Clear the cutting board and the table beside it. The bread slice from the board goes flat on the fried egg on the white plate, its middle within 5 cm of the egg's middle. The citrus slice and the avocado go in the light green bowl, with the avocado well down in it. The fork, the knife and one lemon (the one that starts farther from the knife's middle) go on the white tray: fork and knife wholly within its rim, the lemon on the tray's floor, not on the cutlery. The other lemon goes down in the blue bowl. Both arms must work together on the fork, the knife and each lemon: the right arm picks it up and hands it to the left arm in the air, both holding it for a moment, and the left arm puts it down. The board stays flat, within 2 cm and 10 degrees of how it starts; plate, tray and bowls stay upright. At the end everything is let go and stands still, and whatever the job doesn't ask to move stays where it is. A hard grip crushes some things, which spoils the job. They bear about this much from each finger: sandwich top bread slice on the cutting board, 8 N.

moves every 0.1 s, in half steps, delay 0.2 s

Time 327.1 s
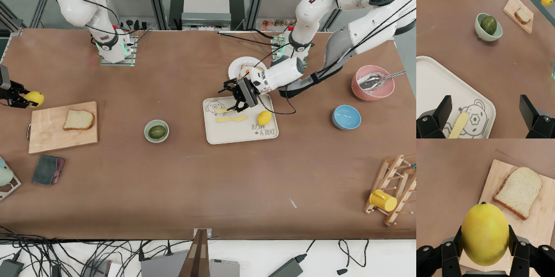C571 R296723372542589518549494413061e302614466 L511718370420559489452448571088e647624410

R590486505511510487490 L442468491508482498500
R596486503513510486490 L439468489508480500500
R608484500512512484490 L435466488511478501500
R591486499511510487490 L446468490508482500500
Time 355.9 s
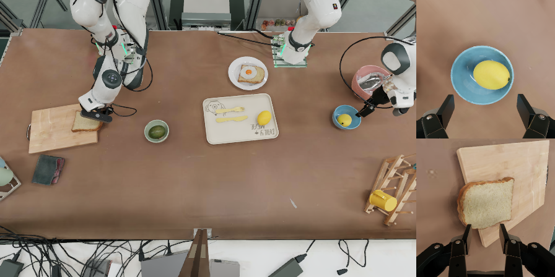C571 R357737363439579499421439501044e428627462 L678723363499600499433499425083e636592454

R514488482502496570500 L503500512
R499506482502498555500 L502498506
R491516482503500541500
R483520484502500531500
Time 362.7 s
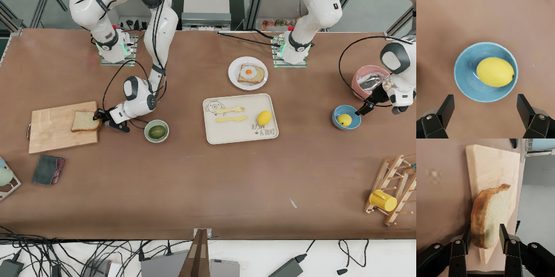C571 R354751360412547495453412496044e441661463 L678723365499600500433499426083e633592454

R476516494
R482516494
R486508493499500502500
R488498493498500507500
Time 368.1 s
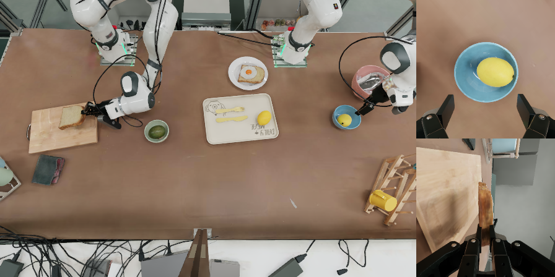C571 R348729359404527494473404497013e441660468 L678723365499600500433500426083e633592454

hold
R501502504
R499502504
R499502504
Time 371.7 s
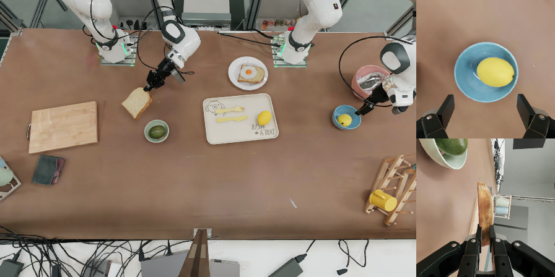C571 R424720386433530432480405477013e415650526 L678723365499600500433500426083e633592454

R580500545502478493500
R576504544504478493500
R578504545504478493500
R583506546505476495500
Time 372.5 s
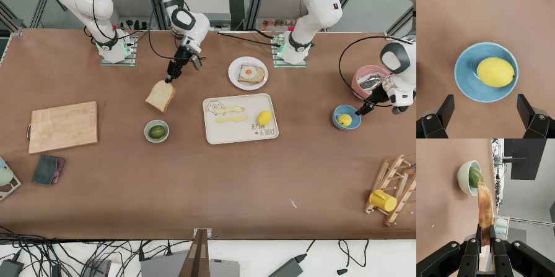C571 R449719397451530418486405473013e408649532 L678723365499600500433500426083e633592454

R582504542503476497500
R584504544503474497500
R582502542503476497500
R584500544503476497500
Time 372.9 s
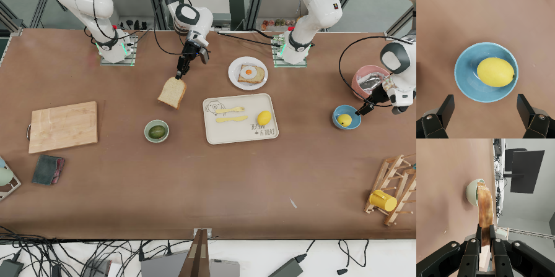C571 R461720403461531413489405471013e406649533 L678723365499600500433500426083e633592454

R586500543503474497500
R583498540503474497500
R584498542502474499500
R586496543502474499500
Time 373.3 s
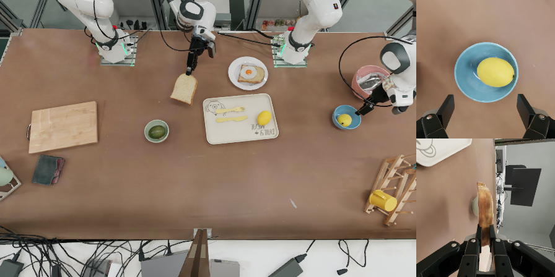C571 R474720409472532410492405469013e405649534 L678723365499600500433500426083e633592454

R584496542502476499500
R586494543502474499500
R590494542500474500500
R587494539500474500500
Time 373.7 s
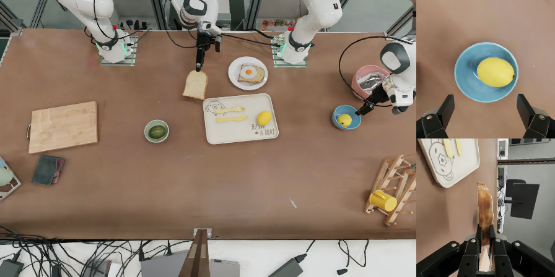C571 R486721415483533407495406467013e404650534 L678723365499600500433500426083e633592454

R589494538499474498500
R593492537498474499500
R590492534498474499500
R592492535498474499500
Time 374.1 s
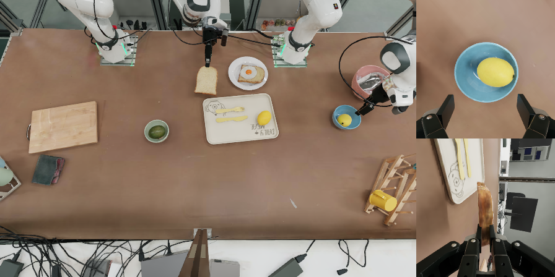C571 R497721422494535406499406465013e404650535 L678723365499600500433500426083e633592454

R597494536498474499500
R592492533499474498500
R597492536499474498500
R597490536499474498500
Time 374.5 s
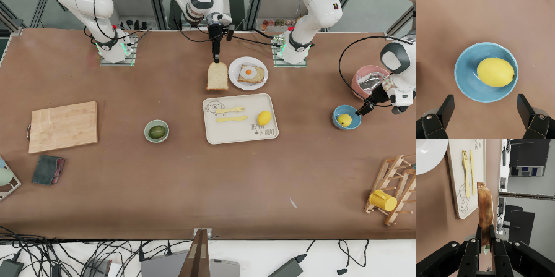C571 R509721428505534406504406466013e405652534 L678723365499600500433500426083e633592454

R594490535499476498500
R597490538499474496500
R600490540499474496500
R592490535499476496500
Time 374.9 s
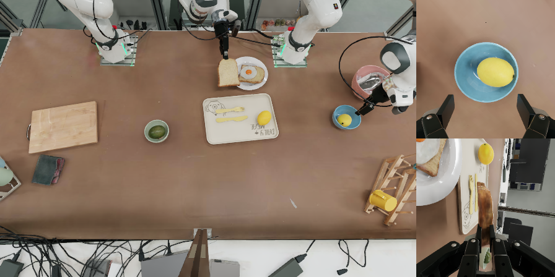C571 R522721434516535408508406466013e407654533 L678723365499600500433500426083e633592454

R593492537499474496500
R595492539499472496500
R578490529499478496500
R569496525499480496500
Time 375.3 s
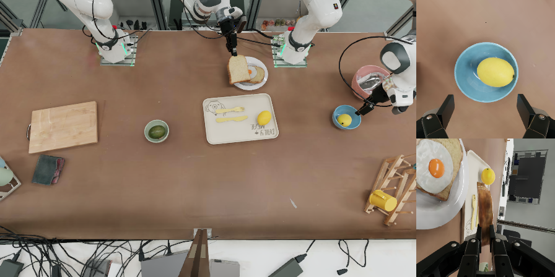C571 R533722440527535410512406467013e410656532 L678723365499600500433500426083e633592454

R564500524501482496500
R553500519501484496500
R545504515501488496500
R538506511501492496500
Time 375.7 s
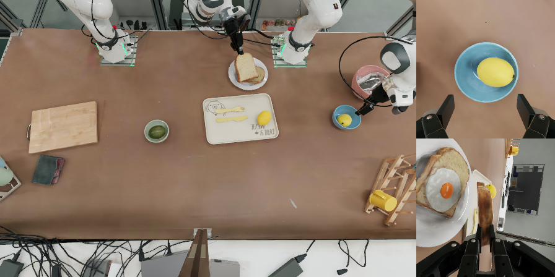C571 R542724444535535413516406469013e413659531 L678723365499600500433500426083e633592454

R534506512501496496500
R534504510500496494500
R527500507500498494500
R522498505500498494500
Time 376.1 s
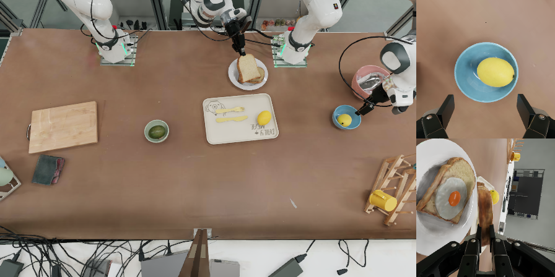C571 R545728445538535414518407469013e414662529 L678723365499600500433500426083e633592454

R518498504500500492500
R516498504502500491500
R516496504502500491500
R514492505504502491500
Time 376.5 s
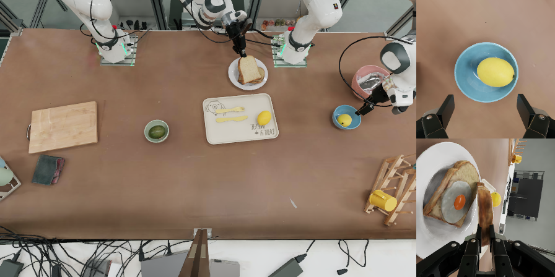C571 R546731445538535414519406470013e415664529 L678723365499600500433500426083e633592454

R514486505503502489500
R514482505503502489500
R513480503503502489500
R513480503503502489500
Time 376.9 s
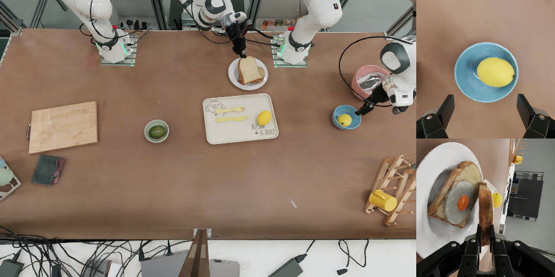C571 R546733446538535414520406471013e416665529 L678723365499600500433500426083e633592454

R513480503503502489500
R511480503504502491500
R509482502
R504486499
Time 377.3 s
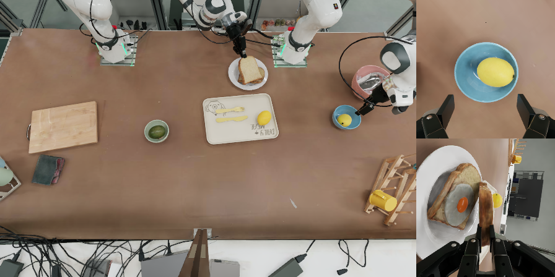C571 R547733446539535415517406470013e416665528 L678723365499600500433500426083e633592454

R500494500
hold
hold
hold
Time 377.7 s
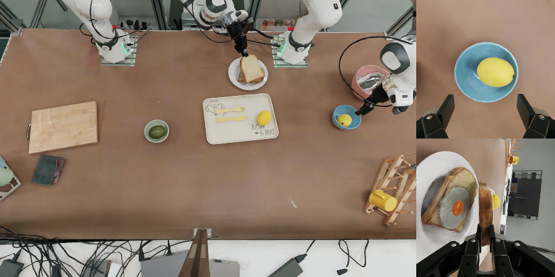C571 R548731446540534415515406469013e416665528 L678723365499600500433500426083e633592454

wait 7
R496512499
R494520500
R494520500
R493522498
R495522495
R494524493
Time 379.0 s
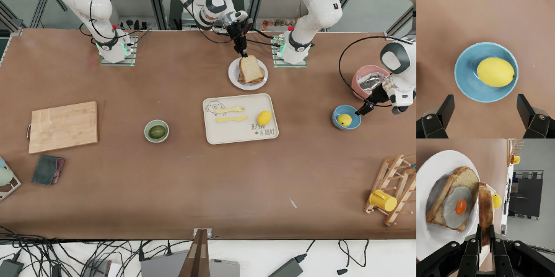C571 R548732446539535415515406469013e416665528 L678723365499600500433500426083e633592454

R495520491
R497520490
R499518490
R500518492e507508494
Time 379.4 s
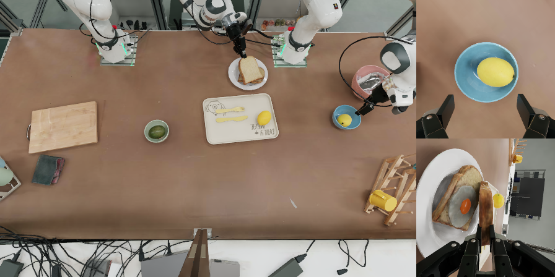C571 R547734447539536415515407468013e416665528 L678723365499600500433500426083e633592454

R502518491e507508494
R502516493
R504508493496496499500
R507504494494496500500
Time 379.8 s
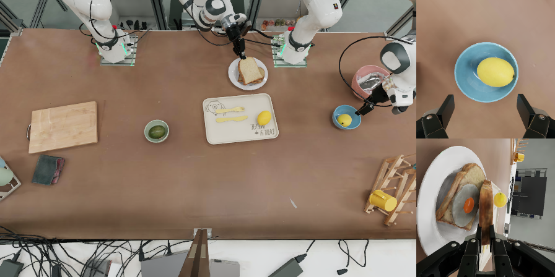C571 R546736446538536415515407467013e417666528 L678723365499600500433500426083e633592454

R507502494494496500500
R507502494494496500500
R507502494
R507502496
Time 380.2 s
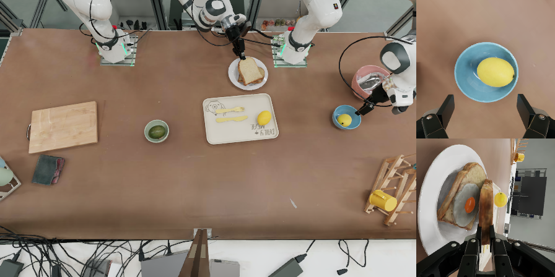C571 R546737446538536415515407467013e417666528 L678723365499600500433500426083e633592454

R506502498
R507502502
R507500502
R507500502
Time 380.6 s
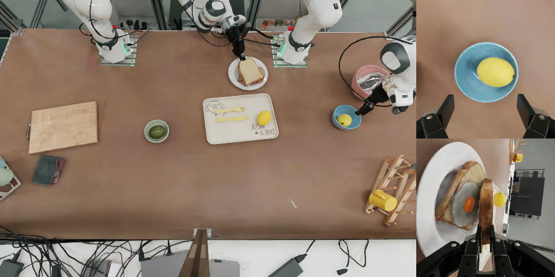C571 R546737445539535414515406469013e417666528 L678723365499600500433500426083e633592454

R504498501
R504496501
R502496499
R502496499
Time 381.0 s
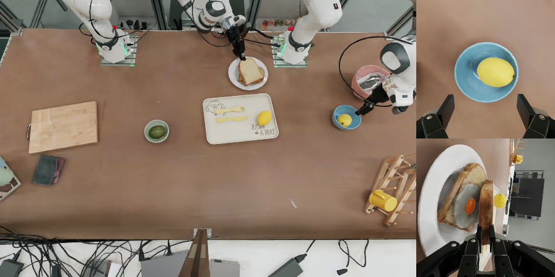C571 R547738446539534415515406469013e417667528 L678723365499600500433500426083e633592454

hold
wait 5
R498500501500500500535
R498500501500500500535
R498500501500500500534
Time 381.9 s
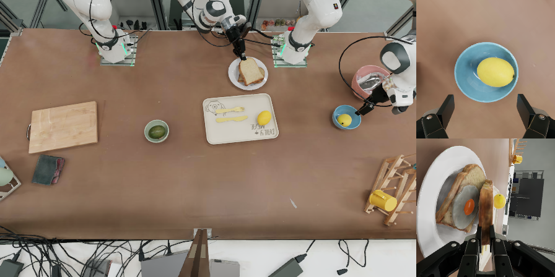C571 R547737446540534415515406469013e417667527 L678723365499600500433500426083e633592454

R498500501500500500522
R498500501500500500510
hold
R494500510
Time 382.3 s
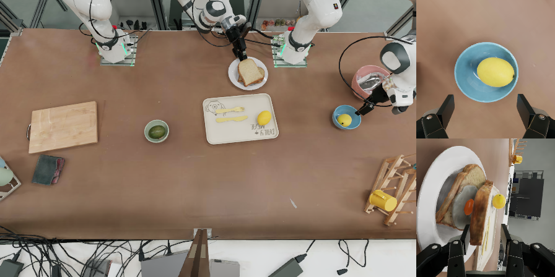C571 R547737446540534415515406469048e417667527 L678723365499600500433500426083e633592454

R489500522
R484498531
R479500539
R473498538
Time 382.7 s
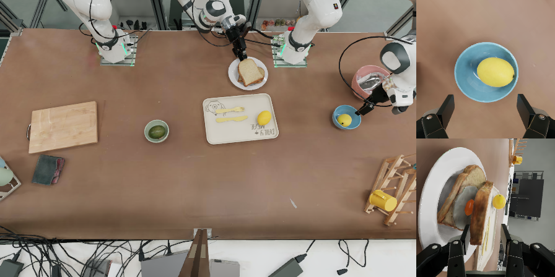C571 R547737447540534415515406469048e417667528 L678723365499600500433500426083e633592454

R466496534
R464480526e476468519
R463466518501506502500e476456517
R467438509502506501500
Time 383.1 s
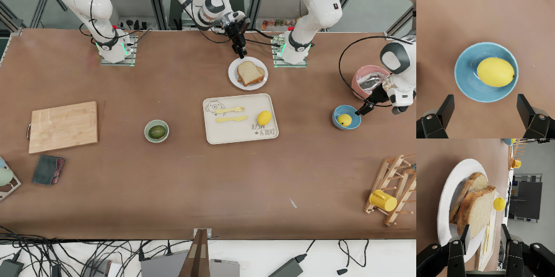C571 R547737453542534416515406470048e414666530 L678723365499600500433500426083e633592454

R470416504505506503500
R469406500505508505500
R465404499506508507500
R463438500506506509500
